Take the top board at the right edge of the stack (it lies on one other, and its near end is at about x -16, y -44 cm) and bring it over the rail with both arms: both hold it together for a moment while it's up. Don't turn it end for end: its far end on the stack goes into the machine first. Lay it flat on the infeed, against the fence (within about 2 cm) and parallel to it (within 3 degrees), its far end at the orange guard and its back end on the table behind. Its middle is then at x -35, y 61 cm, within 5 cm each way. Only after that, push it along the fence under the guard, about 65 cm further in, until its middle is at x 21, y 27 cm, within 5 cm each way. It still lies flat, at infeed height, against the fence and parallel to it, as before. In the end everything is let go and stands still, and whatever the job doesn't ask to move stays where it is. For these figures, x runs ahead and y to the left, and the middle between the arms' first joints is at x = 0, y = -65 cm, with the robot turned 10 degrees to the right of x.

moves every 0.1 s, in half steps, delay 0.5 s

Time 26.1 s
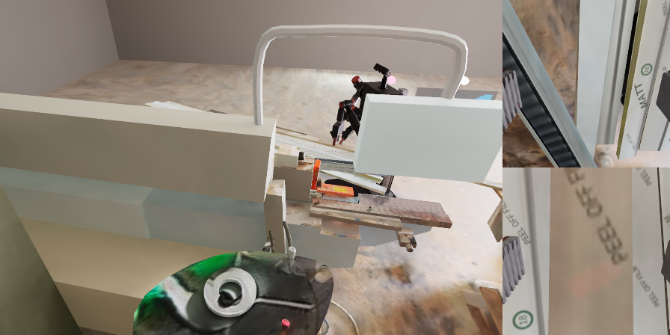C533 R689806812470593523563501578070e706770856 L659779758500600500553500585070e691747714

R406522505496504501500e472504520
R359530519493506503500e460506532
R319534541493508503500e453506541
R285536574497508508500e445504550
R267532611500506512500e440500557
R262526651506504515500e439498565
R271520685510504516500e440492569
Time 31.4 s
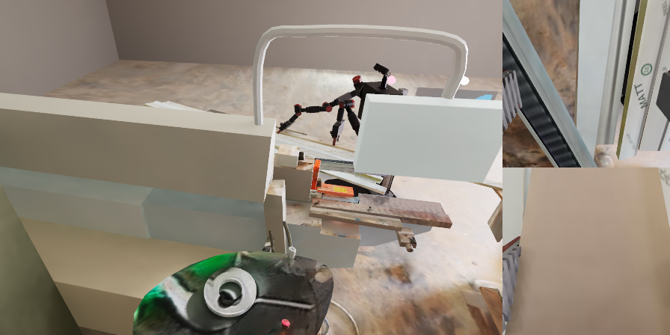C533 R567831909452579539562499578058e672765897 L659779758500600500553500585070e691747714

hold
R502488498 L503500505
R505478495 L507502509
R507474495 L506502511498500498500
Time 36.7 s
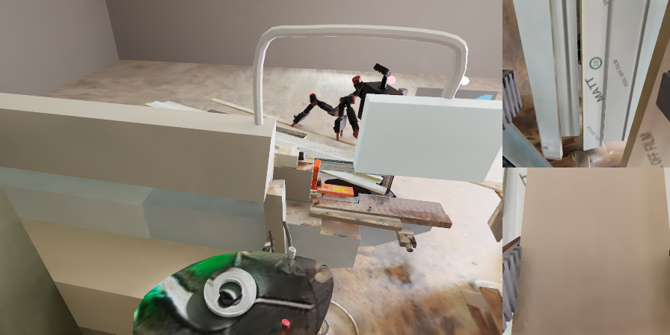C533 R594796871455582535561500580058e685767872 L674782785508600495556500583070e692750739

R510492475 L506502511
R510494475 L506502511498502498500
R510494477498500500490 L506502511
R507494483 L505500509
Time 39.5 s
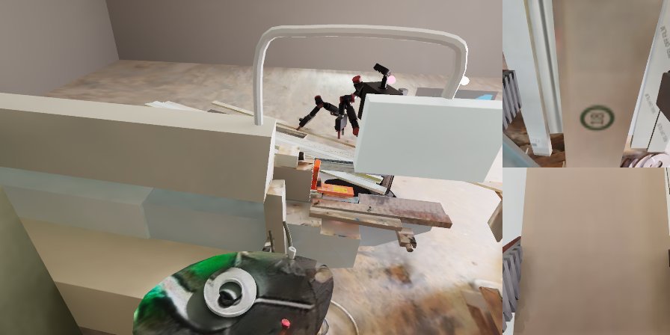C533 R604794851455583533559500581058e690762862 L679784794511599492557500582070e694750748

hold
hold
hold
hold
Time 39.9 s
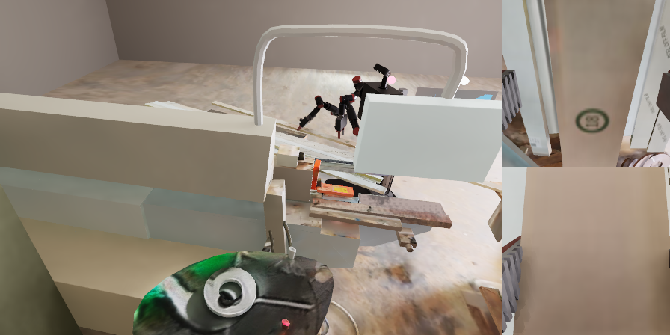C533 R604794850455583533559500581058e690761861 L679784794511599492557500582070e694750749

hold
L502508502
L502516502
L502518500
L500516500
L500514500
L502512500e511514508
L502512502e512516510
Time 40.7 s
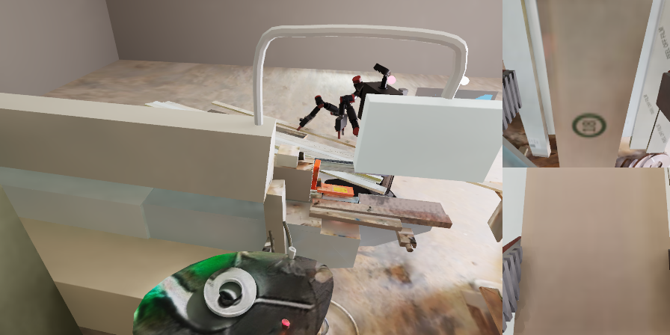C533 R604794850455583533559500581058e690761861 L680785795511599493557500582070e694751749

L502510502
L500508500
L500508500
L500508500
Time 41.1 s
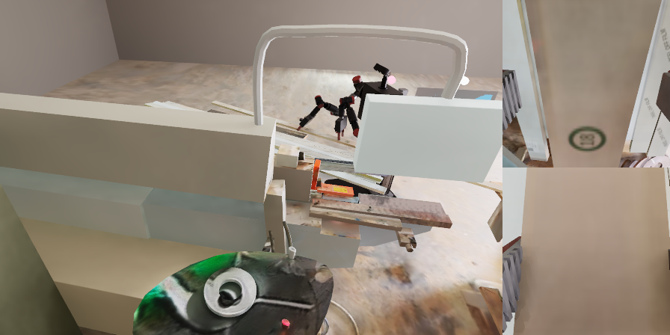C533 R604794850455583533559500581058e690761861 L680788795511599492557500582070e695753748

L500506500
L500506500e511510510
L500506500e510512512
L502506500
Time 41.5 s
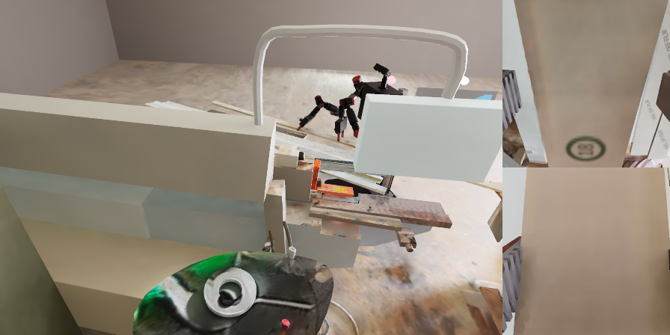C533 R604794850455583533559500581058e690761861 L680790795511599493557500582070e697755749

L500504500
L500504500
L500506500
L500506500
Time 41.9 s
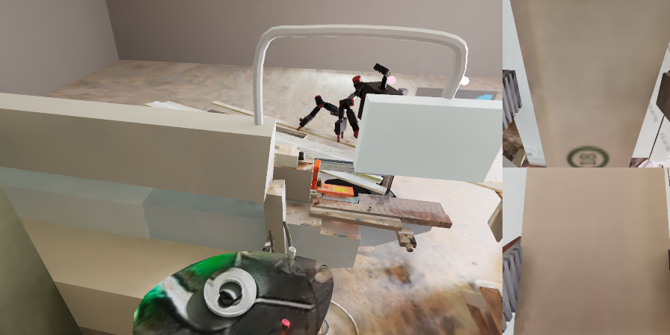C533 R604794850455583533559500581058e690761861 L680792795511599492557500582070e698756749

L500504500
L500504500e509508510
Le509508510
L502502500
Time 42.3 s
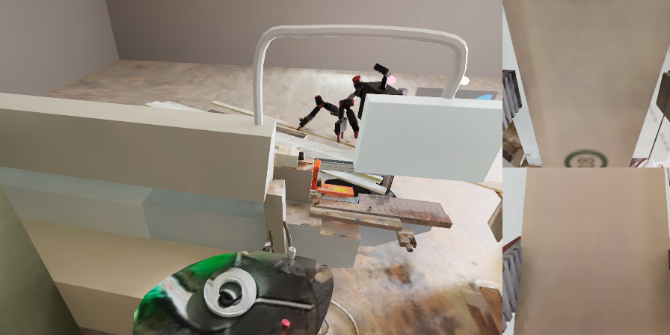C533 R604794850455583533559500581058e690761861 L680793795511599492557500582070e698757750

L500504500
L500506498
hold
L500500500500502500460
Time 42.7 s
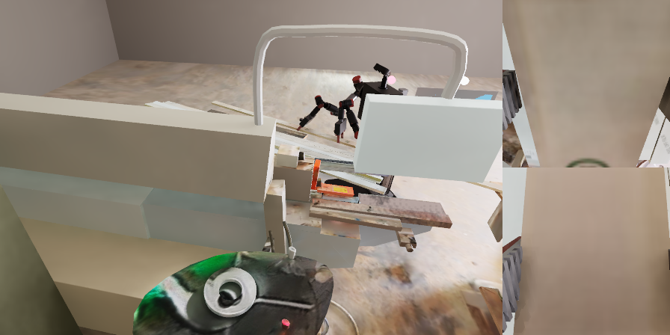C533 R604794850455583533559500581058e690761861 L680794795511599492557500582070e699759750

L500500500500502500460
L500500500500500500460
L500500500500500500460
L500500500500500500460
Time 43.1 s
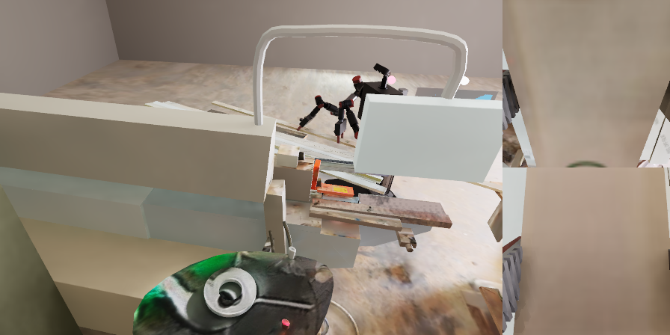C533 R604794850455583533559500581058e690761861 L680795795511599492557500582070e700759751

L500500500500500500460
hold
hold
hold
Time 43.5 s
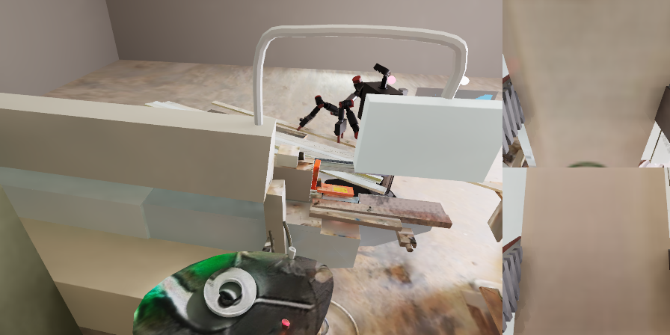C533 R604794850455583533559500581058e690761861 L680795795511599492558500582058e700759751

hold
L500496500
L500492500
L500490500
L500490500
R500500498 L500490500
R500500498 L500490500
R500498500 L500488502
R500496500 L500488502
R503494496 L503488496
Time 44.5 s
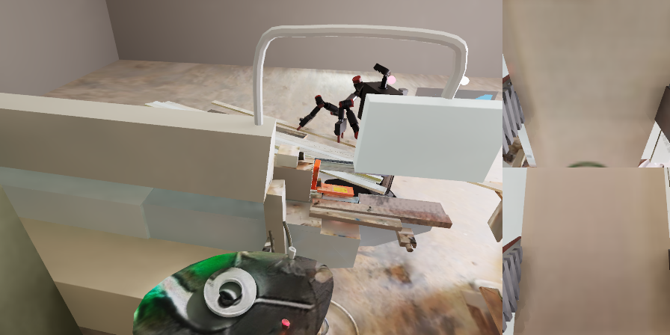C533 R604793849455583533559500581058e690761861 L680794795511599492558500582058e699759751

R505494493 L505490493
R511496484 L510496488
R514498478500498500490 L515498482
R514500476 L517498481
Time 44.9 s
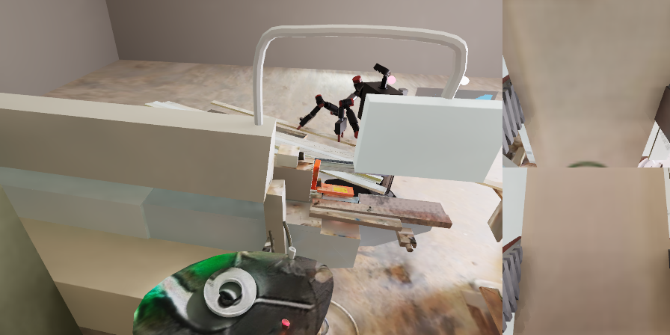C533 R603792849454583532558500582058e690760860 L680792795512599492557500582058e699758751

R516500476 L517500481
R516498476 L518500479500498498490
R516500476 L516500478e497508479
R513500480 L513500484e493502479
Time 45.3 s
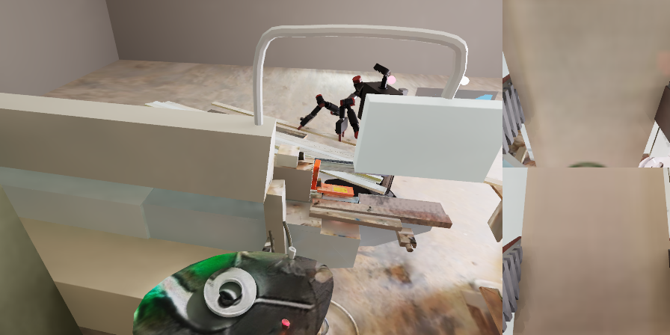C533 R605791847454583532558500581058e690760859 L682791793511599492557500582058e700759751

R513500480500498500490 L513500484
R514500478e498500500 L515500480
R514500478e496498499 L518498479
R514500476 L515498480
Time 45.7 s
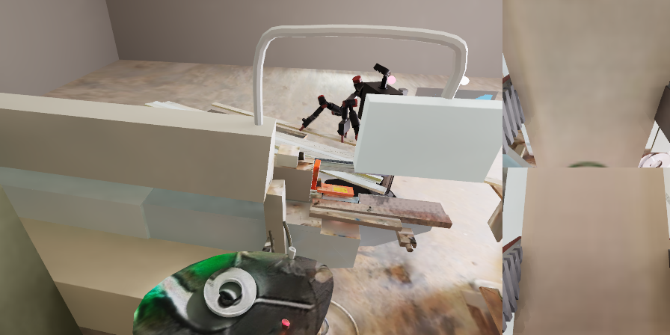C533 R608791842454583532557500582058e692759857 L685790788512599492557500582058e701762748

R516500476 L515500480500498500490e496504475
R516500476498500500490 L517500481e493500470
R516500476 L516500478
R513500484 L511500486
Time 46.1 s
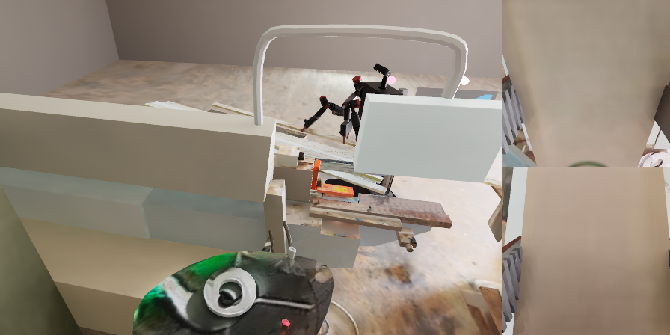C533 R612791836453583531556501583058e693758856 L689790784512599492556500583058e701764744

R505500495500500500514 L505500497
R500500498500500500513 L500498500e493494491
R500500500500500500510 Le493492491
hold
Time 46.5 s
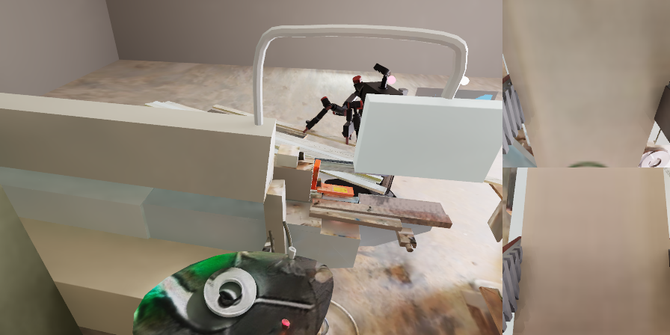C533 R614791832454583531556500583058e694757854 L692790780512599492555500583058e701765741

hold
hold
R502490500
R500476500
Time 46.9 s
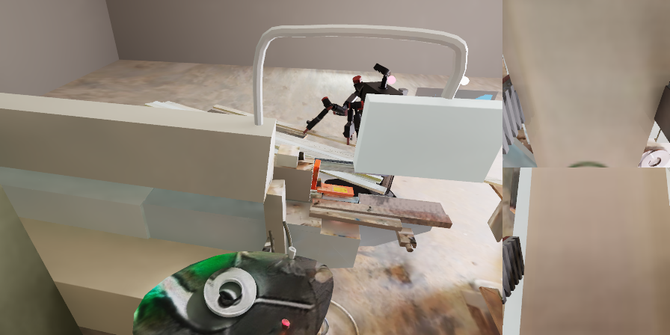C533 R615791831453583531556501583070e695757853 L693790779513599492555499583058e701766739

R500472500e483488503
R500472500e481488505 Le487488482
R500472498 Le485484479
R500472500
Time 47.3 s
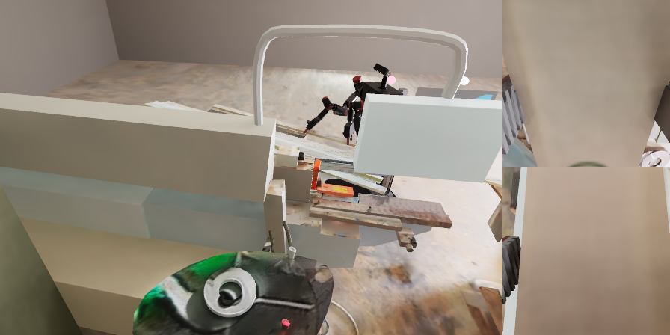C533 R615790831453583531556501583070e695757853 L693790779512599492555499583058e701765739

R500472500
R500476500
R499486506 L498502489
R496492513 L494502477e489490466
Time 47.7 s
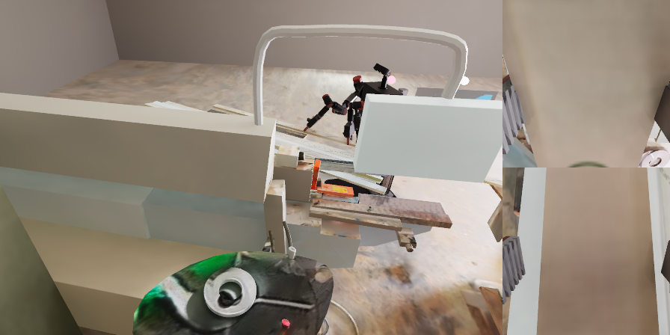C533 R615784831453583531557501582070e692754854 L693790779512599492556499583058e700764737

R495494515 L490500472500498500490e488490462
R495492515 L488500474
R495492515 L490500474500498500490
R495494517 L490500474
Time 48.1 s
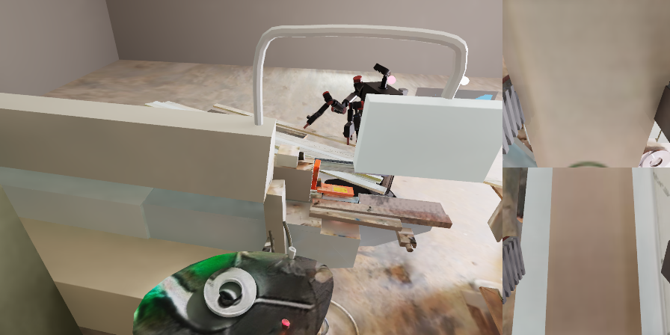C533 R615779831453583531556501583070e690752853 L693790778512599493556499583058e699764735

R497494518 L490500474500496500490
R498494514 L492500476
R496494513 L494500477e493488466
R495494515 L494500475e492486462
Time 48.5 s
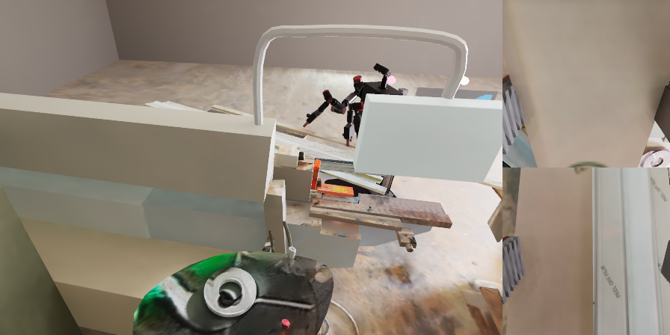C533 R614777834453582531556501583070e690753854 L691790773512599493555499584058e698763730

R495492515 L492500472
R495492515 L492502472500498500490
R495494517 L492502472
R495494517 L492500472
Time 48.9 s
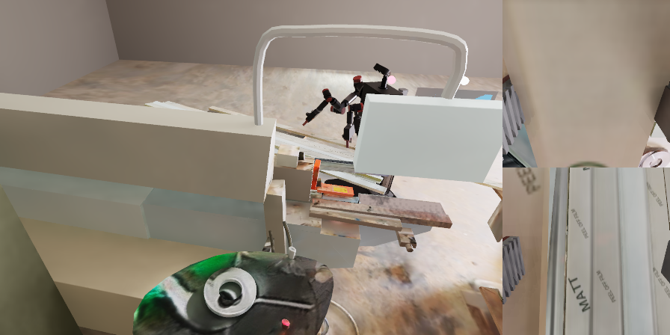C533 R613776837453582531556501583070e689753856 L689790768513599493553499585058e698763725

R497494516 L494500475
R498494514 L494500477500498500490
R499496508 L496500475e498486463
L499500471e499486459
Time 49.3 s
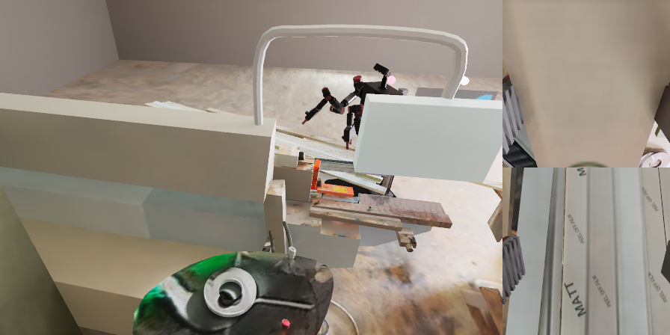C533 R612774841453582531556501583070e688754857 L688791762512599493552499586058e698762719

L497500471
L496500473500496500490
L498500473
L499500471
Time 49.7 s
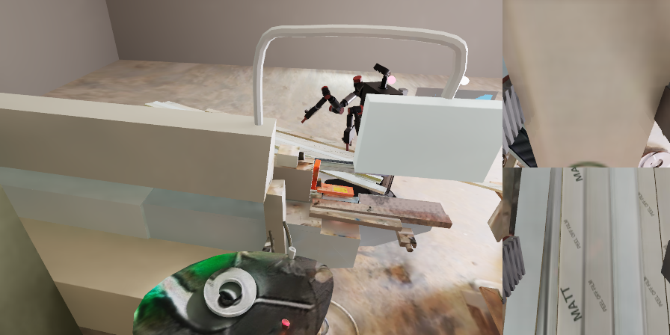C533 R611773844453582531556501583070e687754858 L686791757512599493552499586058e699762714

L499502471
L498502475500498500490e504486466
L502500476e504486464
L507500473500498500490
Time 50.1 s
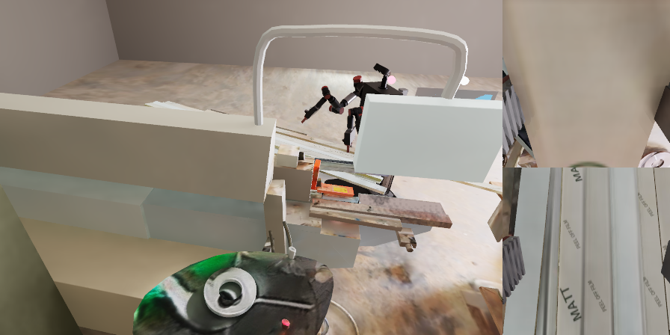C533 R611773844453582531556501583070e686754858 L686791751512599494551499586058e699760707

L507500473
L507500473500498500490
L509500473
L509502473500498500490
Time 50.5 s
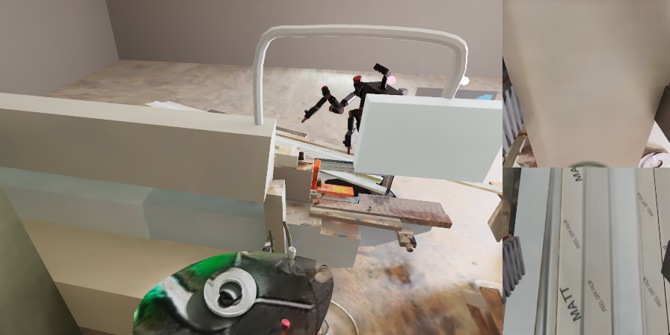C533 R611773844453582531556501583070e686754858 L685791745512599494549499587058e701760701

L507502473e510486463
L506500475500498498490e508482465
L506500475
L508500475500498500490
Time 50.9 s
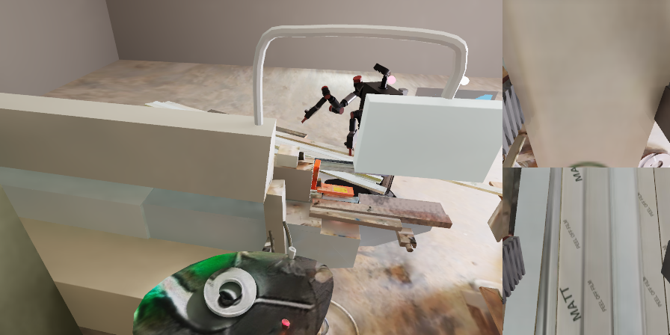C533 R611773844453582531556501583070e686754858 L687791739512599494548500588058e703760695

L510500475500496500490
L510502475
L511502473
L511502473500498500490e516484464
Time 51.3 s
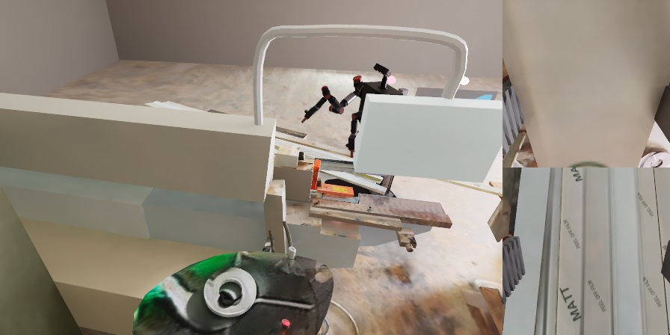C533 R611773844453582531556501583070e686754858 L688792733513599494547499588058e706758689

L511500473e516482462
L508500475500498500490
L508500477
L510502475500496500490
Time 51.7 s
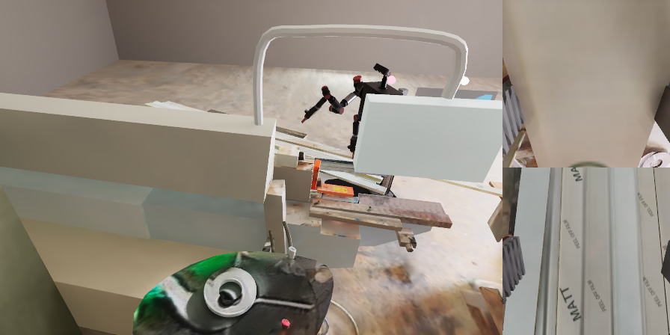C533 R611773844453582531556501583070e686754858 L690792728513599494546500589058e710758684

L511502473
L511502473
L512502476500498500490
L510500475
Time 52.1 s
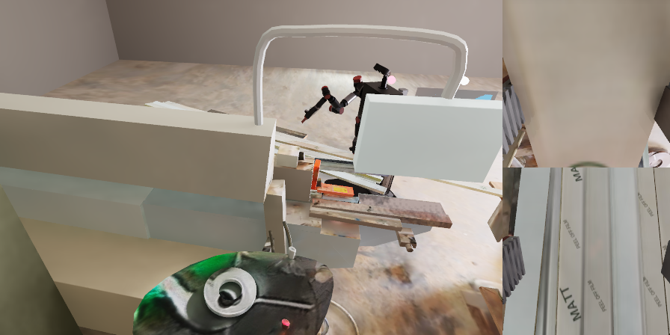C533 R611773844453582531556501583070e686754858 L692792722513599494544500590058e714757677

L510500475500496500490
L510502477
L510502477
L512500476500498498490
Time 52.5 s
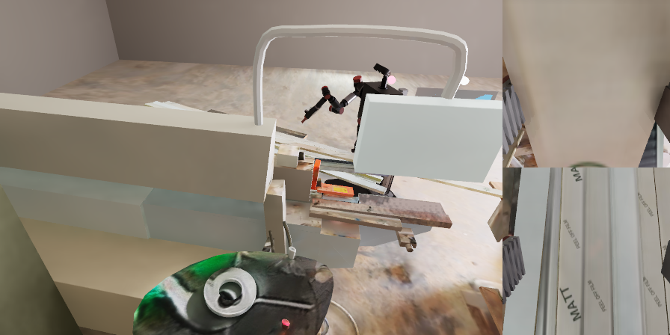C533 R611773844453582531556501583070e686754858 L694793717513599494544500590058e718756674

L512502476
L512502476500496500490
L512502474
L512502474
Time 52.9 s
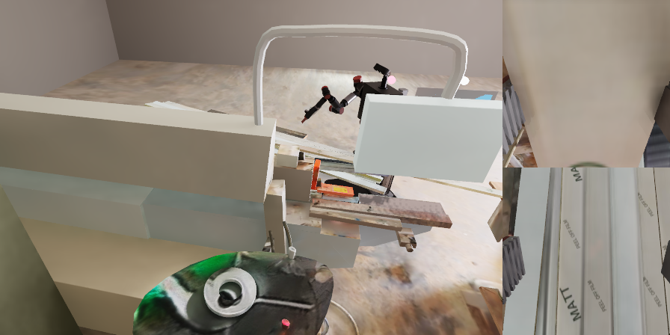C533 R611773844453582531556501583070e686754858 L696793712512599494542500591058e723756669

L512502476
L510500477500498500490
L510500477e526480476
L512502478500498500490e531480475
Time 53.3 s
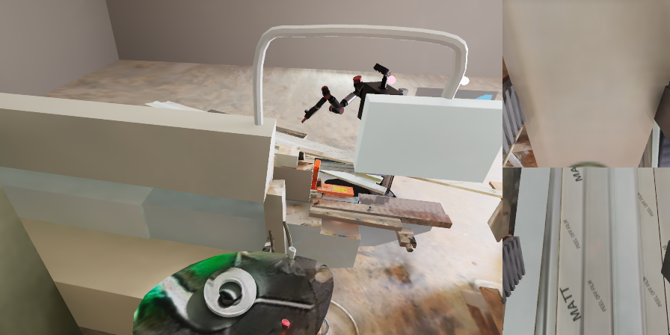C533 R611773844453582531556501583070e686754858 L699794706513599495540500591058e729755665

L512502476
L512502476502496500490
L514502476
L514502476
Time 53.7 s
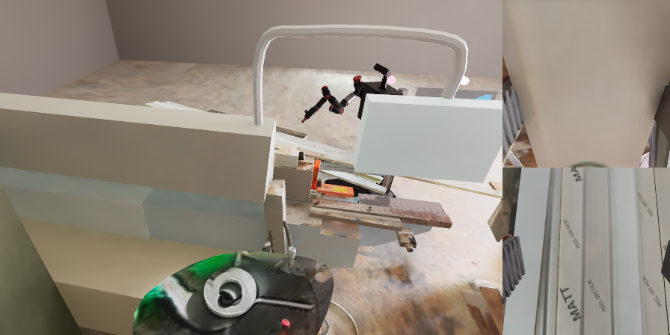C533 R611773844453582531556501583070e686754858 L701794701513599494539500592058e734753661

L512502476500496498490
L512500478
L508506489
L502512498
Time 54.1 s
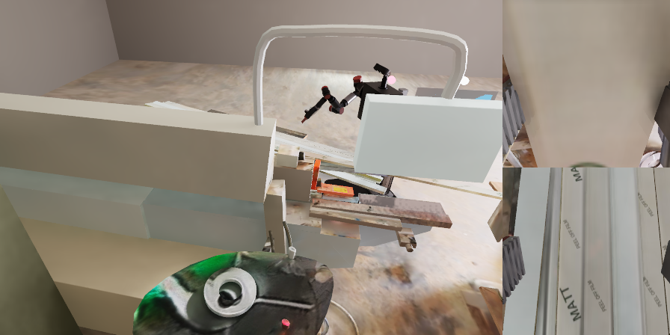C533 R611773844453582531556501583070e686754858 L703795696513599495538500592058e740750657

L500510502
L500506502
L500504502
L500506500
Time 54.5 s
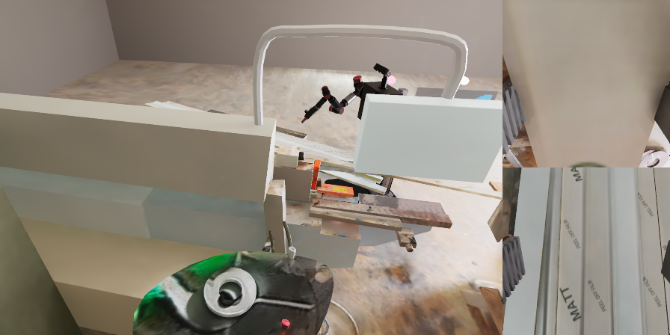C533 R611773844453582531556501583070e686754858 L706796691513599495537499593058e746748654

L500506500
L500506502
L498502502500500500514
L498498502500500502512
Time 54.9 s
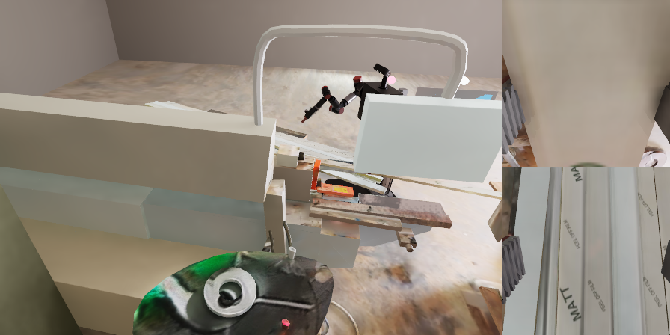C533 R611773844453582531556501583070e686754858 L706798691513599495536500593058e747749654

L498498500500500502509
hold
hold
hold
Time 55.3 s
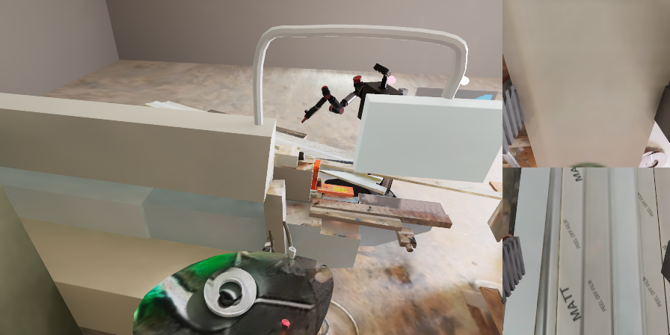C533 R611773844453582531556501583070e686754858 L706799691513599495536500593060e748749654

L500490502
L500482500
L500480500
L500482500
L500484500
L500486500
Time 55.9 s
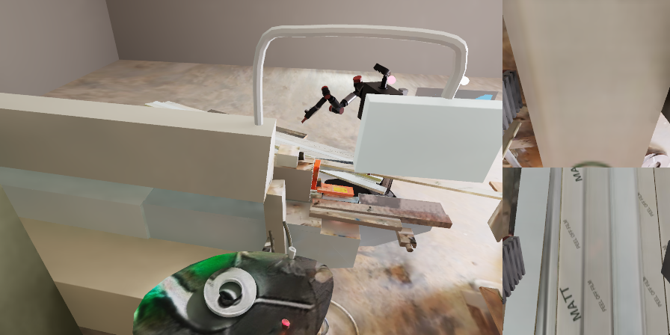C533 R611773844453582531556501583070e686754858 L706798691512599495536500593069e747748654

L500488500
L500488500
L500490500
L500490500
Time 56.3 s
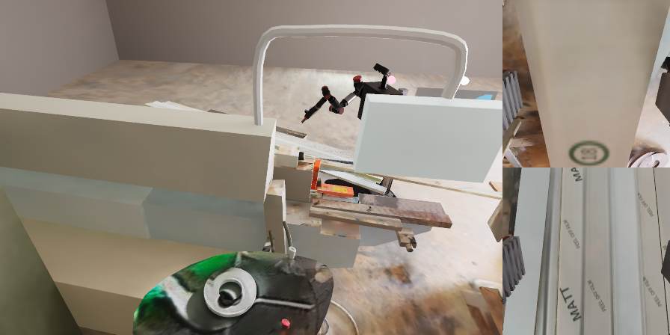C533 R611773844453582531556501583070e686754858 L706795691512599495536500593069e746747654

L500490500
L498492500
L500494500
L500494500
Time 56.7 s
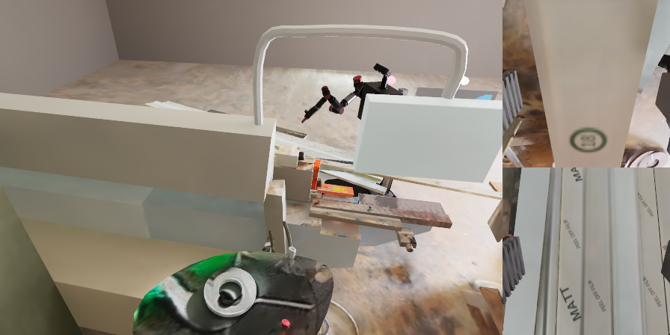C533 R611773844453582531556501583070e686754858 L706792691512599495536500593069e745746653

L500494500
L500494498
L500496498
L500496500
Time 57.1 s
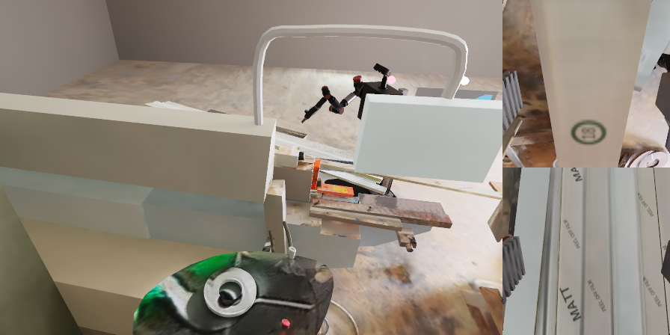C533 R611773844453582531556501583070e686754858 L706790691512599495536500593069e744745653

L500496500e501486496
L500496500e501486494
L500494500
L500494500
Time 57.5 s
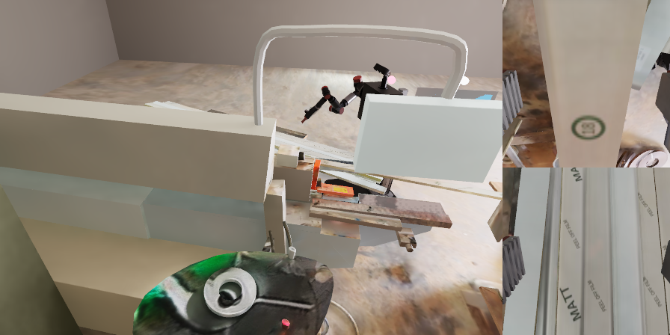C533 R611773844453582531556501583070e686754858 L706789691512599495536500593069e744744653

L500496500
L500496500
L500496500
hold
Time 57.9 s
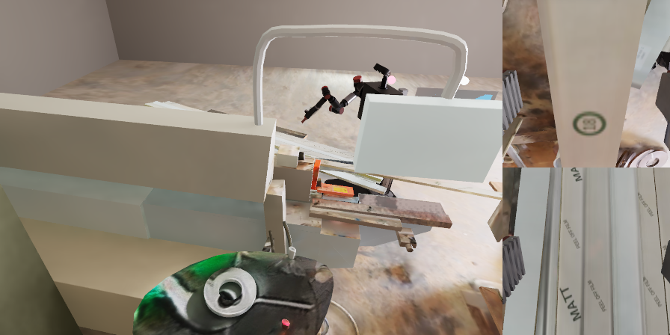C533 R611773844453582531556501583070e686754858 L706788691512599495536501593069e744742652

hold
hold
hold
L494500501e498500502
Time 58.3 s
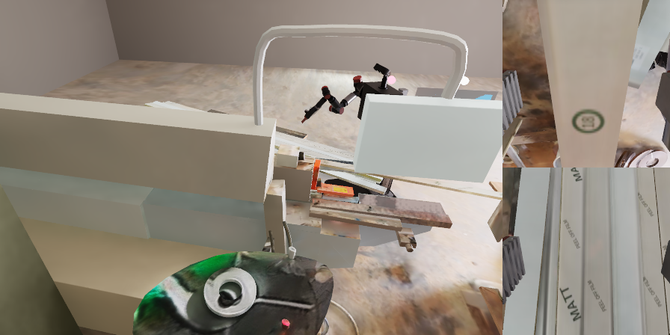C533 R611773844453582531556501583070e686754858 L706787691512599495536500593069e743742652

L472502508506498503500e489506506
L445506515511494508500e480516511
L421508523512492512500e470522519
L400508528516492515500e459524526
L381508533517490517500e450526532
L368506537517490519500e440526541
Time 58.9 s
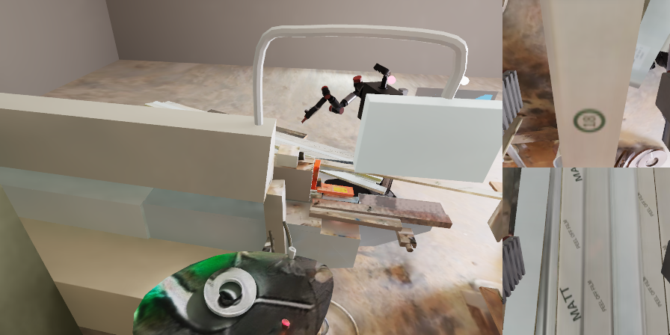C533 R611773844453582531556501583070e686754858 L704787691512599495536500593069e742742653

L358502539517492521500e435524548
L351500542515492521500e428518555
L349498544513492518500e425510562
L352496548511496518500e422504568
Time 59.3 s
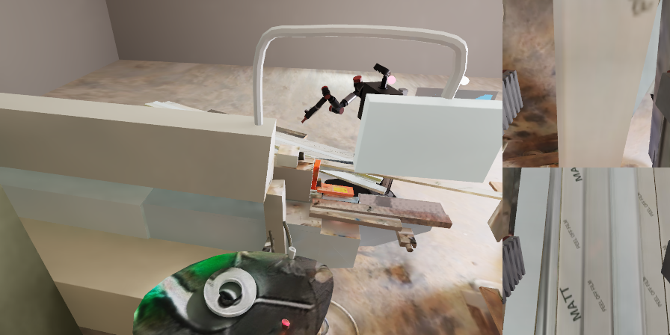C533 R611773844453582531556501583070e686754858 L686789696503600506530493595069e735746657

L359496554507498517500e425496573
L367494555503500517500e426488577
L379492557499502516500e432480580
L393492559496504513500e438474579
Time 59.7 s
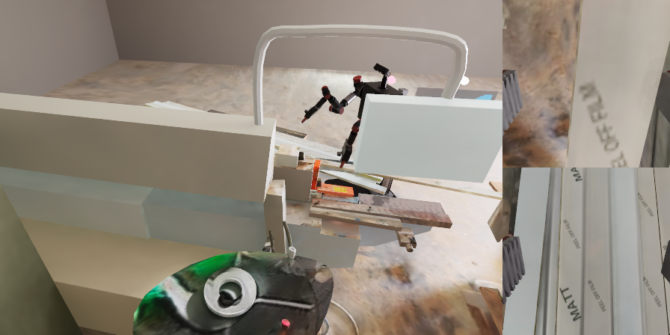C533 R611773844453582531556501583070e686754858 L650790705485597519525485596069e719751670

L405490557492508511500e444468578
L420488556492508511500e453466573
L435488552490508509500e463470567
L448490546491508507500e470470560
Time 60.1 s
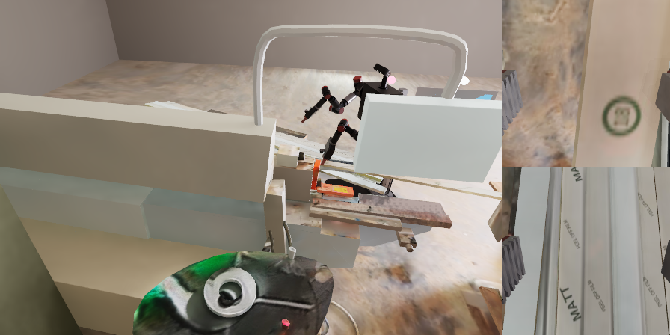C533 R611773844453582531556501583070e686754858 L624790714475594522526485595069e705750684

L459490538493508507500e478476545
L473492528493506505500e487482532
L485496516495502503500e493490519
L495498505e497496508
